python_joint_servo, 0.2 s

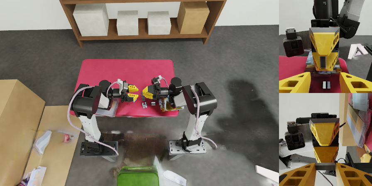R joints 13 108 32 70 -76 86, 287 -18 145, 1 100 -1, -2 -1 -100, 24. L joints -11 109 31 79 80 -2, 285 32 147, 0 -100 0, -100 0 2, 34. Camera -151 13 910, 49 0 -87, -2 -100 -1
right.servo_j([0.227, 1.879, 0.562, 1.222, -1.329, 1.497])
right.gripper.move(0.024)
left.servo_j([-0.185, 1.907, 0.543, 1.384, 1.392, -0.040])
left.gripper.move(0.034)

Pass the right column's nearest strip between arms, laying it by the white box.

right.servo_j([0.227, 1.879, 0.562, 1.221, -1.329, 1.497])
right.gripper.move(0.012)
left.servo_j([-0.196, 1.908, 0.547, 1.378, 1.377, -0.035])
left.gripper.move(0.033)
